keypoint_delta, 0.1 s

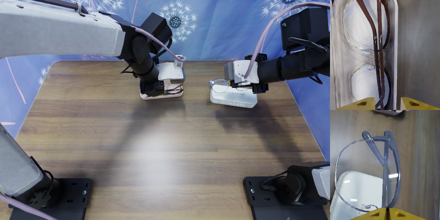R 205 374 313, -51 76 39, -11 -51 85, 1. L -20 430 324, 26 95 19, 13 16 -98, 17. Camera 498, 0 87 48, 100 0 0

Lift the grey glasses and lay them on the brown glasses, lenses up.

R503501494495496502496500494 L510508508502500498500498507
